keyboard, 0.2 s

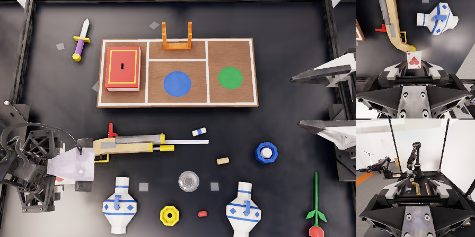R 174 377 132, -100 -5 -1, -1 5 100, 60. L -260 624 52, 1 100 0, 5 0 -100, 45. Camera 693, -1 96 27, 100 1 0

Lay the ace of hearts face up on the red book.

L> d3 r7 w44 e1 x11
